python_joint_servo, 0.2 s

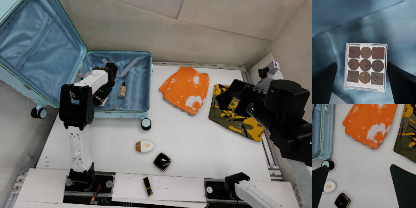R joints 17 53 80 -53 5 23, 249 -229 361, 88 18 -45, 4 -95 -31, 95. L joints -5 126 97 -58 -40 -73, 429 358 48, 10 64 -76, 95 -30 -13, 76. Camera -91 23 840, 54 1 -84, 5 -100 2
right.servo_j([0.300, 0.933, 1.390, -0.920, 0.086, 0.405])
right.gripper.move(0.095)
left.servo_j([-0.087, 2.198, 1.700, -1.004, -0.699, -1.272])
left.gripper.move(0.076)

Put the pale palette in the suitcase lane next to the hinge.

left.servo_j([-0.130, 2.127, 1.857, -1.204, -0.694, -1.278])
left.gripper.move(0.077)
